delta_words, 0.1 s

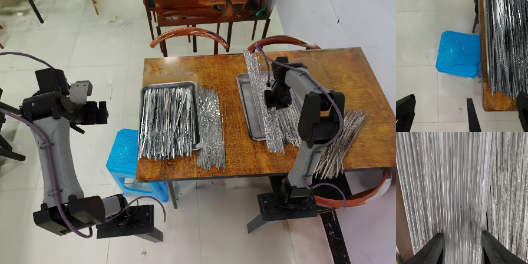R 306 853 578, 2 100 7, 100 -2 -1, 31. L -356 636 410, -2 88 48, 100 0 5, 90. Camera 956, -2 88 48, 100 2 0

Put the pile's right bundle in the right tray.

R right 38 up 28 away 19 tipaway 4 ccw 2 tipleft 1 close 31 L right 0
